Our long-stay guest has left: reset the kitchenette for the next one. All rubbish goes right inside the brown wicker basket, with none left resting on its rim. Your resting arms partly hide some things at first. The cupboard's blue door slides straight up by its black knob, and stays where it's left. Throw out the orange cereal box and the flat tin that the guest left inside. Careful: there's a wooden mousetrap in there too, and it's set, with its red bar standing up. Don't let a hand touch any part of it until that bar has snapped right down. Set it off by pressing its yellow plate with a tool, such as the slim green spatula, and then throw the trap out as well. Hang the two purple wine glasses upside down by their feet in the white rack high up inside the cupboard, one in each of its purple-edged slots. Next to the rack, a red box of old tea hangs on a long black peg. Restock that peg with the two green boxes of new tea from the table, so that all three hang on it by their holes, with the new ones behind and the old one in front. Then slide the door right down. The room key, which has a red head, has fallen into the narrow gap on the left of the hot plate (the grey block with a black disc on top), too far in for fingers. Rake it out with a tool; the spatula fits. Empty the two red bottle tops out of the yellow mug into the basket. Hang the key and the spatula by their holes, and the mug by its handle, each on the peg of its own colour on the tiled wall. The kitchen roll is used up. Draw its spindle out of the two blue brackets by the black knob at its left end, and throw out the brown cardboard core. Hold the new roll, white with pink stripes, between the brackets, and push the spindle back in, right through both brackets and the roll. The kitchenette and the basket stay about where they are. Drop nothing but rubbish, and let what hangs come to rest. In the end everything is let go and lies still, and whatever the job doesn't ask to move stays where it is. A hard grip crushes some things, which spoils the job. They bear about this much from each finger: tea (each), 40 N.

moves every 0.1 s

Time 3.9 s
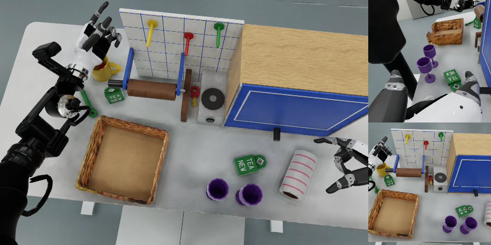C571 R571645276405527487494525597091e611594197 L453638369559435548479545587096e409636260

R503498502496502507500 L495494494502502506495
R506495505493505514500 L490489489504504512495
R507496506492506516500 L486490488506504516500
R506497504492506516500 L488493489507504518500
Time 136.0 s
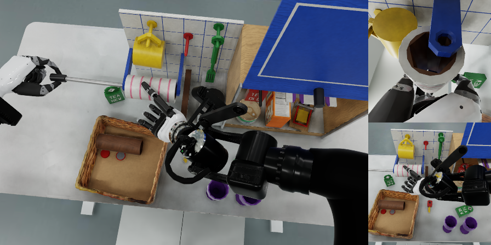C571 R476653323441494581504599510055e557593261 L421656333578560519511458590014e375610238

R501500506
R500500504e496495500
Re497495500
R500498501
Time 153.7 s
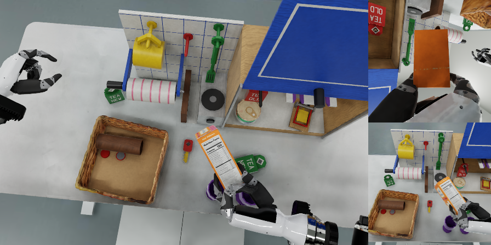C571 R518635271462521590411519458040e607619193 L423645334581541542473462589029e372607231

R473493503507490495490
R471493503507490495490e498501538
R466498502507488493490e497498545
R471492507509490493490
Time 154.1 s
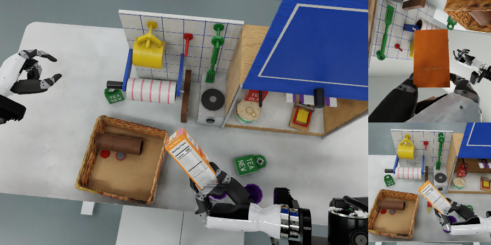C571 R506636272451519585421531447040e605621208 L423645334581541542473462589029e372607231

R469495506508491493490
R465501503507490492490
R465499502506490493490e486490546
R465501502506491493490e484483547
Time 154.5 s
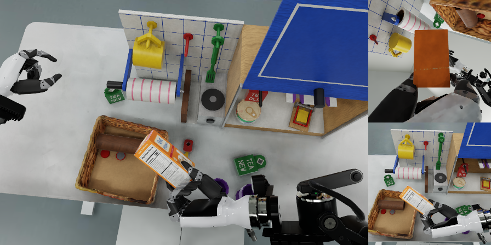C571 R493639272442520579432543440040e599622225 L423645334581541542473462589029e372607231

R467500508508492491490
R466503505507492491490
R465507503506492491490
R465512502505492490490e469479540
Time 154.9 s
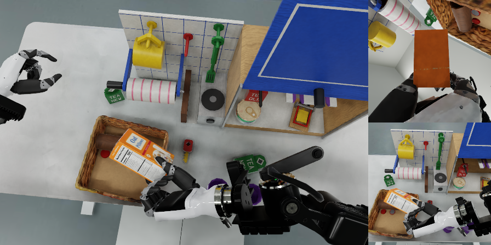C571 R480644274438524575446556437040e589619240 L423645334581541542473462589029e372607231

R466512502505492491490e469473537
R469509507506493491490
R470517504505493491490
R479512501503494494490
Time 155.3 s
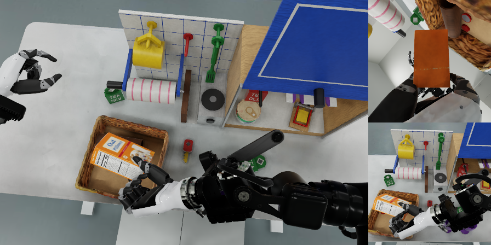C571 R469651276435527570460566437040e577613252 L423645334581541542473462589029e372607231

R483513500502495495490e479481515
R485517501502495494490e479478515
R487505505503496497490
R490508502502496497490
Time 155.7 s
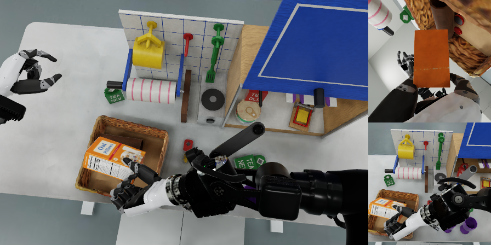C571 R464656277433530567467569436040e570608256 L423645334581541542473462589029e372607231

R492512500501496497490
R493510500501497498490e487488506
R496506500e491484505
R496500503502499499490
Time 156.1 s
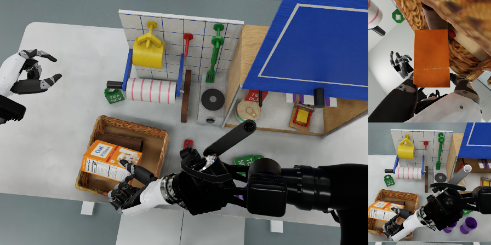C571 R462660277431532565472571436040e566605258 L423645334581541542473462589029e372607231

R497504501501498498490
R497505501
R497505501501498499490
R497506500e492490503
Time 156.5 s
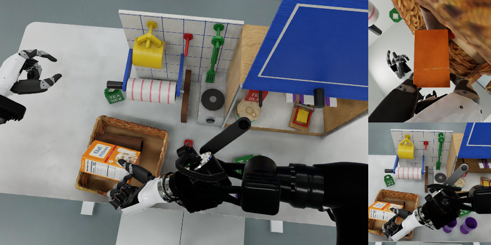C571 R461663277430532564475572436040e564605259 L423645334581541542473462589030e372607231

R497506500500499499490e492488503
R496500503
R499501501501499499520
R500500500501499500520
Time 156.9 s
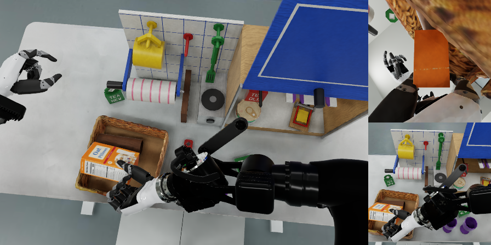C571 R460664277430532563476573436040e562603260 L423645334581541542473462589030e372607231

R500499501500500500515
R501500501500500500505
hold
hold
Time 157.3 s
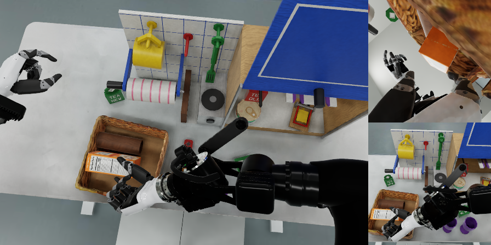C571 R460664277429532563476573436051e562603260 L423645334581541542473462589030e372607231

hold
hold
hold
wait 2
R497488496
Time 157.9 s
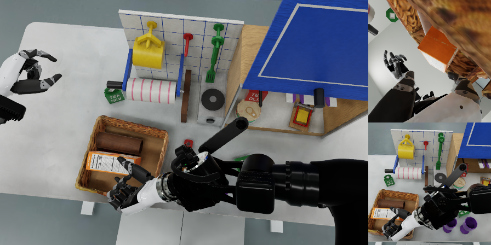C571 R460663277429532563476573436051e563602259 L423645334581541542473462589030e372607231

R494475492
R508469495499505504500
R525469501498511507500
R534476507498513507500
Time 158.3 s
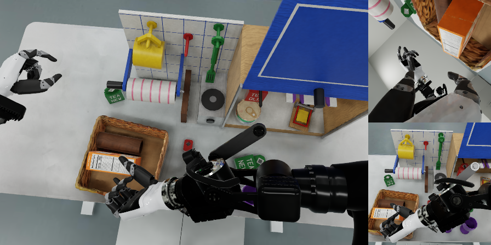C571 R464651275433529569465570437051e570598257 L423645334581541542473462589030e372607231

R535482508498513507500
R532485508497512507500
R533487507497512507500e536512479
R534488508497513507500e536514476
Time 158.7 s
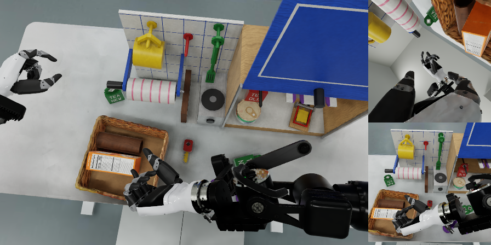C571 R477643278443524578448563443051e584599250 L423645334581541542473462589030e372607231

R536494507496512506500
R535494508496512506507
R537494509496513506507
R537494508496512506500
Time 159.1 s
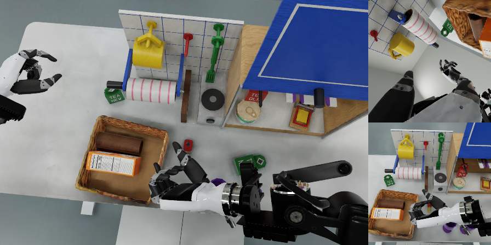C571 R491640281454523586434555449055e596600239 L423645334581541542473462589030e372607231

R537497509497512506500e525507468
R538499510497513505500e523508467
R539504507495513505500
R524502505497508503500
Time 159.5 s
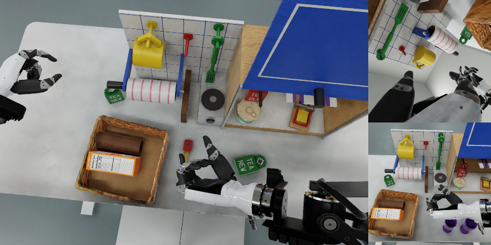C571 R503639284465523591423548458055e604601228 L423645334581541542473462589030e372607231

R524503506497508503507
R530501507497510505507
R538504509496512505500
R525503506497508503500
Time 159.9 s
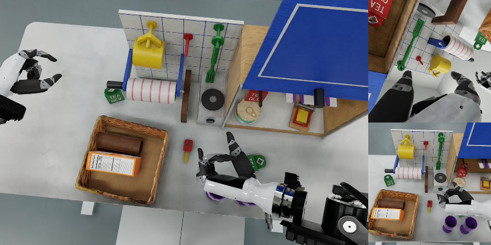C571 R515639287476525594415542467059e608599218 L423645334581541542473462589030e372607231

R525505507497509503500e506502481
R530506508497510505500e506502478
R537513507495512505500
R525508505497508502500
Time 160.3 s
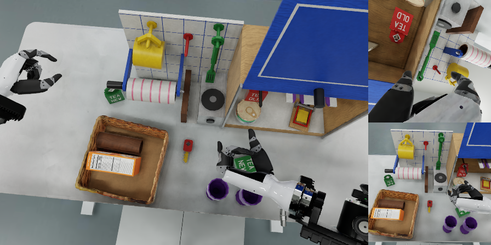C571 R526641290486527595409535477059e610598211 L423645334581541542473462589030e372607231

R524508506497508503507
R529509509497510505507
R536514510496513504500
R524510505497508503500
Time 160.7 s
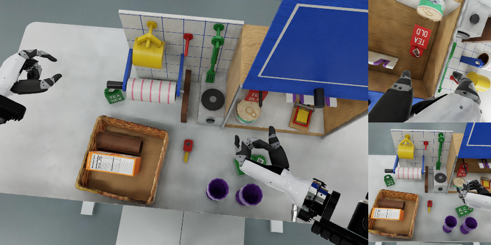C571 R537644293497530595405529488063e611597206 L423645334581541542473462589030e372607231

R522511505497507503500
R527515508496510505500e501507491
R533518509496512505500e501509490
R521518502495508504500
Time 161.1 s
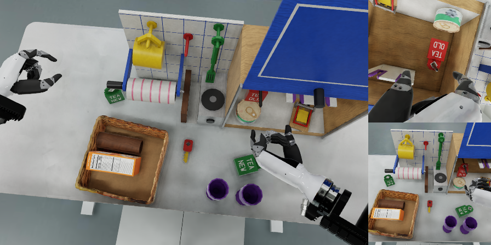C571 R548648296507534594403523499063e611600203 L423645334581541542473462589030e372607231

R520516504496507504500
R524521506495509505500
R527525505494511505500
R525534500492510507500
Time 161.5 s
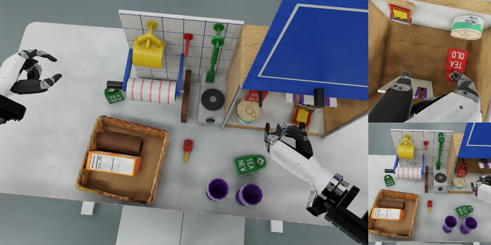C571 R558653300517538591402517511063e610607199 L423645334581541542473462589030e372607231

R524534502493510508500
R524532504494511507500
R521530504494510507500
R518528504494508507500
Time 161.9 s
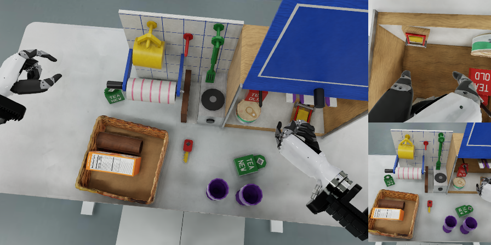C571 R568663303526545585403509524063e608618196 L423645334581541542473462589030e372607231

R514526502495507506500
R511521502496506505500
R507512502498504503500e491518496
R504512501498503503500
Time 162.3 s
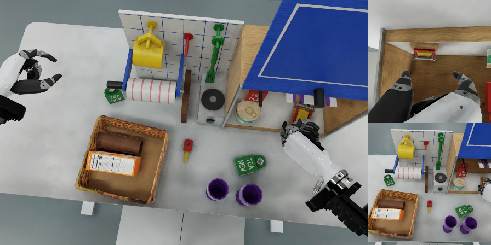C571 R573670305529550582405505531063e604626195 L423645334581541542473462589030e372607231

R503513500497503503500
R505510501498503502500
R504507501499502502500e490516496
R504506501499502502500e489518495
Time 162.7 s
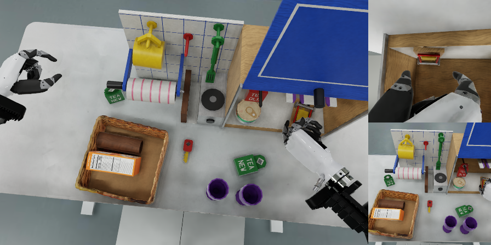C571 R576672306531552580406504534063e602630194 L423645334581541542473462589030e372607231

R499512498497502503500
R502508499498502502500
R503505501
R503504501499502501500e491512498
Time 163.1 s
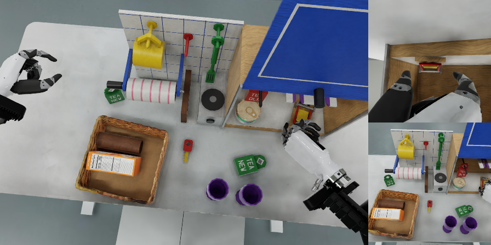C571 R577675306532554578407503536063e600632194 L423645334581541542473462589030e372607231

R501502501e491512497
R496505498
R499503498
hold
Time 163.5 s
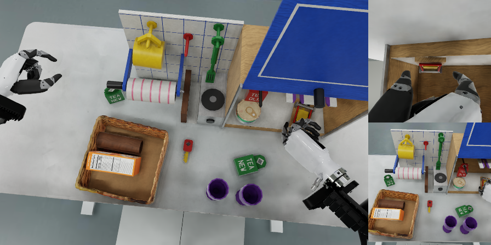C571 R577675306532555577407502537064e598635194 L423645334581541542473462589030e372607231

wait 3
R500501502
R501502504
R501503505
R501503505e493509503
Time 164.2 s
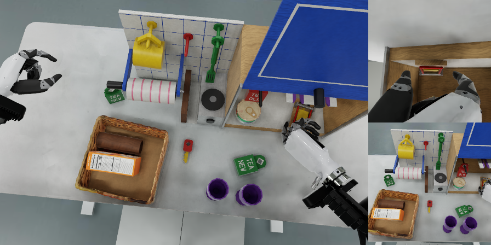C571 R577676307532555577407503537064e598636194 L423645334581541542473462589030e372607231

R501502506e492510503
R499504504
R501502505
R502502506
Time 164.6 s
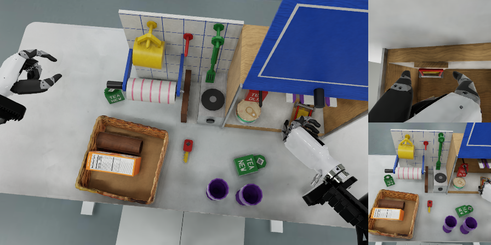C571 R578678309532555577407502537064e596638196 L423645334581541542473462589030e372607231

R501502506
R501502505
R501502505
R501502505
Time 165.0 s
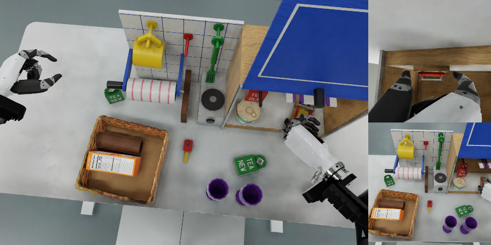C571 R579679310532555577407502537064e595639198 L423645334581541542473462589030e372607231

R501501506e495506505
R501502506e494506505
R499503504
R499502502
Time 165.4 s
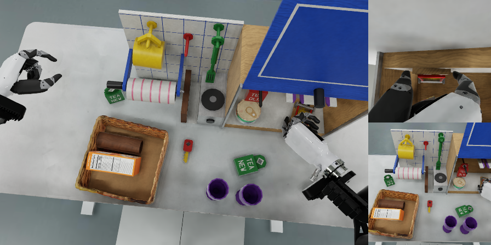C571 R579680312532555577407502537064e594641199 L423645334581541542473462589030e372607231

R499502501
R499503501
R500504501
R500503501
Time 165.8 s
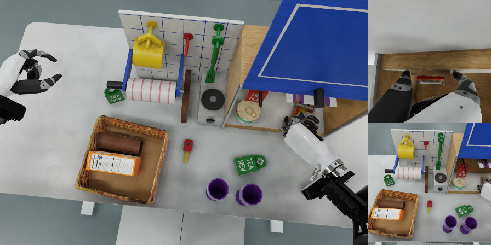C571 R579681312532554578407502537064e593641199 L423645334581541542473462589030e372607231

R500500500
hold
hold
hold
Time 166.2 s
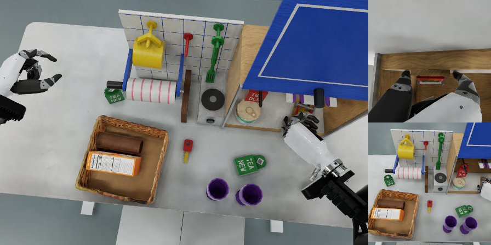C571 R579681312532555578407502537064e593641200 L423645334581541542473462589030e372607231

R501500500501500500460
R501500500501500500460
R500501500500500500460
R500501500500500500460
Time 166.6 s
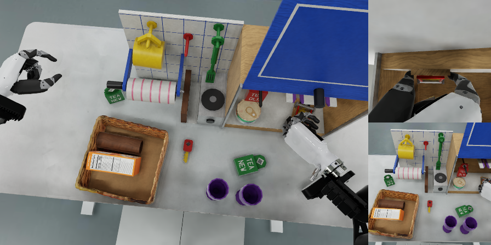C571 R579681312532554578407502537051e593641199 L423645334581541542473462589030e372607231

R500501500500500500460
R497495494
R494490487
R493485483
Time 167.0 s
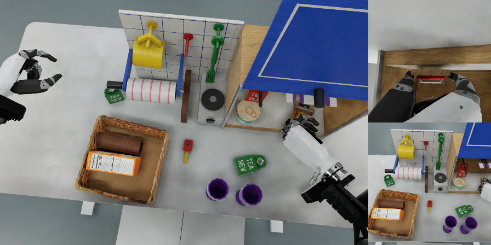C571 R577678309532554578407502537051e594640196 L423645334581541542473462589030e372607231

R493484481
R493484481
R493485481
R496491488
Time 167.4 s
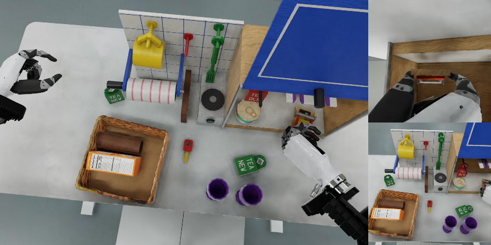C571 R574672302531554578407502536051e596638189 L423645334581541542473462589030e372607231

R499497496e497502495
R502498500e496504499
R498498501
R499498501
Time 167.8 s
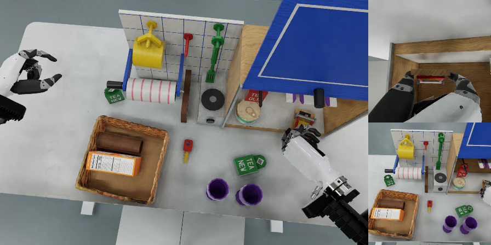C571 R574672301532555577407502537051e595638188 L423645334581541542473462589030e372607231

R500498501
R500498501
hold
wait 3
R494488491503494499490
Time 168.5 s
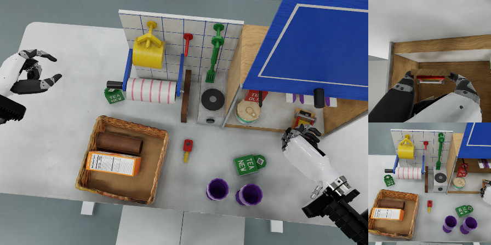C571 R574671301530553579406501535051e595637187 L423645334581541542473462589030e372607231

R489478482506488498490
R486475475507485496490
R485476473508485494490
R483477474510486493490e514470483
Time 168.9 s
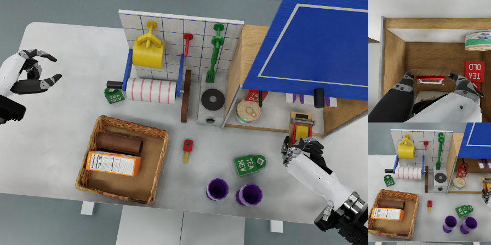C571 R567659292515540590401504515051e598631180 L423645334581541542473462589030e372607231

R482479475510487493490e514468486
R484479478510488491490
R481481479511489491490
R479483481512490491490e505480490
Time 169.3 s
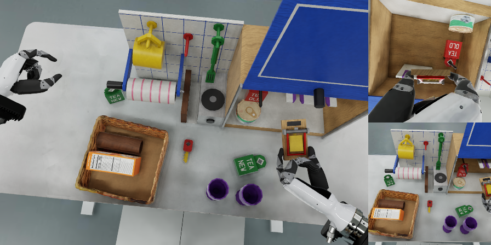C571 R559649284503521598401516500051e601623175 L423645334581541542473462589030e372607231

R479484483512491491490e508476494
R481483485513492489490
R480484487513492490490
R480486489513493490490e505485500
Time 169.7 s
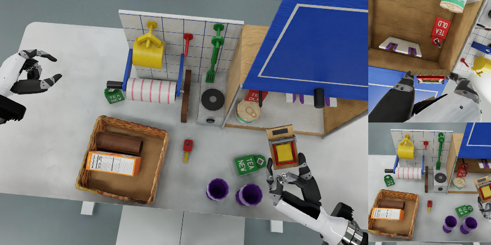C571 R551642279493504600405530492051e602617173 L423645334581541542473462589030e372607231

R481486491514494489490e506485502
R481487491514493488490
R480488493514494489490
R481489495515495490490
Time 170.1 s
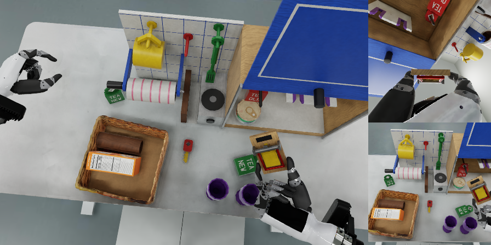C571 R542637275482483597414550493051e604614173 L423645334581541542473462589030e372607231

R481488497515495490490
R481488498515495489490e502502508
R481488498515495489490e503501509
R482488499515494488490
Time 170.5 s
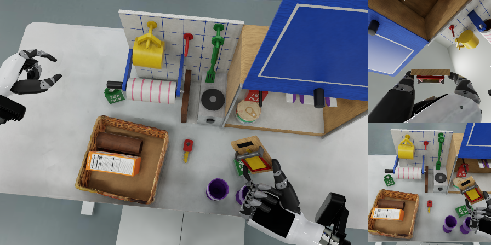C571 R534633273470467589424565498051e604616176 L423645334581541542473462589030e372607231

R482489500516494488490
R483490502516495489490
R483490503515495489490
R483489503515495489490
